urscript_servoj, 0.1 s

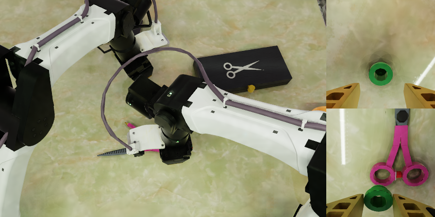R joints 53 105 74 -59 0 -46, 201 -45 59, -1 0 -100, 99 14 -1, 30. L joints -31 134 115 -59 8 30, 428 39 51, 11 -22 -97, -87 -50 1, 45. Camera 2 3 707, 42 -4 -91, -2 -100 4
servoj([0.9217, 1.8346, 1.2981, -1.0367, -0.0030, -0.7985]) # right
rq_move(174) # right
servoj([-0.5342, 2.3370, 2.0085, -1.0299, 0.1348, 0.5215]) # left
rq_move(130) # left

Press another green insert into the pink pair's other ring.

servoj([0.9271, 1.8586, 1.2819, -0.9847, -0.0022, -0.7932]) # right
rq_move(255) # right
servoj([-0.5365, 2.3513, 1.9647, -0.9611, 0.1314, 0.5078]) # left
rq_move(131) # left
